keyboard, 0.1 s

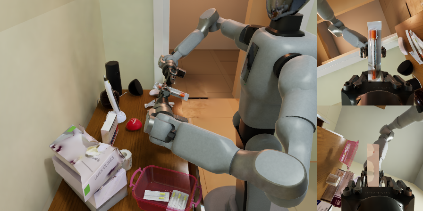R 52 471 947, -1 -1 -100, 36 -93 0, 45. L 16 458 909, 1 2 100, -37 93 -1, 30. Camera 665, 0 51 86, 100 0 0

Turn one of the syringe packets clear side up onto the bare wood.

R> a1 w3 L> x30
